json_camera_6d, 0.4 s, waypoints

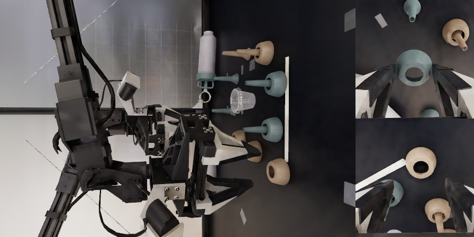R 102 73 348, 99 -2 14, -6 85 52, 54. L 30 20 540, 99 1 14, 12 46 -88, 36. Camera 198, -99 0 -14
{"right": {"position": [0.102, 0.073, 0.348], "rotation": [0.127, 0.519, -0.846, -0.056, 0.855, 0.516], "gripper": 0.054}, "left": {"position": [0.030, 0.020, 0.540], "rotation": [0.068, -0.887, -0.457, 0.119, 0.462, -0.879], "gripper": 0.036}}

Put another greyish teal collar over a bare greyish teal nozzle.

{"right": {"position": [0.095, 0.076, 0.343], "rotation": [0.114, 0.510, -0.852, -0.068, 0.860, 0.506], "gripper": 0.054}, "left": {"position": [0.030, -0.009, 0.526], "rotation": [0.043, -0.944, -0.327, 0.128, 0.330, -0.935], "gripper": 0.026}}
